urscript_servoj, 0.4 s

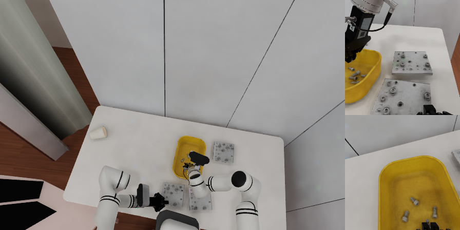R joints 86 95 -1 83 47 -48 -48, 421 -66 77, 49 5 -87, -22 -96 -18, 8. L joints -72 -107 67 -83 70 77 12, 219 41 58, 14 -80 -59, -98 -17 0, 0. Camera 47 24 1359, 46 3 -89, 11 -99 2
servoj([1.4927, 1.6554, -0.0137, 1.4466, 0.8174, -0.8317, -0.8420]) # right
rq_move(225) # right
servoj([-1.2562, -1.8617, 1.1614, -1.4486, 1.2211, 1.3468, 0.2055]) # left
rq_move(255) # left

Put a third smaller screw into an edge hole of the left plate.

servoj([1.4223, 1.4327, 0.0868, 1.5880, 1.0648, -0.6881, -0.7420]) # right
rq_move(255) # right
